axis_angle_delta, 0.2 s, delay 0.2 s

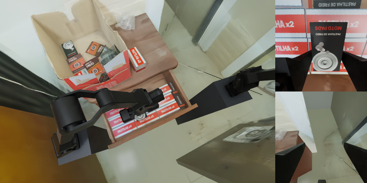R 352 -397 285, 77 2 -64, 1 -100 -1, 86. L 52 72 -76, 0 0 -100, 10 -99 0, 58. Camera -72 121 647, 31 -10 -95, -31 -95 0

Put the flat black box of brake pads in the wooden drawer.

right position: 0.0 0.0 0.0
left position: 0.0 0.0 -0.2; rotation: -1.00 0.01 -0.05 0.1; gripper: 5.5
